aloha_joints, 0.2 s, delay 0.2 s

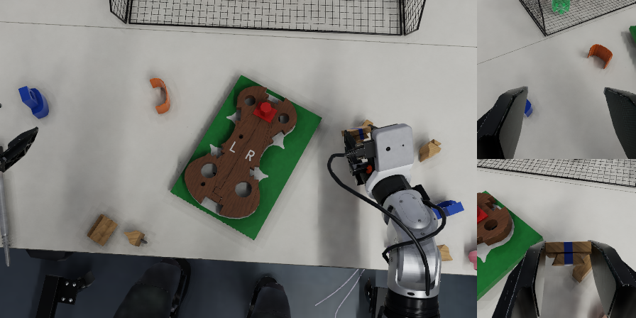R joints -32 -38 0 -3 33 48 21, 388 -166 94, 79 41 -46, 44 -90 -4, 33. L joints 34 78 49 -10 -70 34 -31, 279 308 172, 81 -29 -50, -34 -94 -1, 59. Camera 144 -33 823, 22 5 -97, 21 -98 0
[0.589, 1.361, 0.856, -0.168, -1.219, 0.592, -0.535, 0.72, -0.551, -0.658, 0.008, -0.058, 0.581, 0.842, 0.362, 0.41]

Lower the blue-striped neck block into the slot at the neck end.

[0.589, 1.361, 0.856, -0.168, -1.219, 0.592, -0.535, 0.73, -0.786, -0.366, -0.069, 0.172, 0.557, 0.884, -0.010, 0.27]
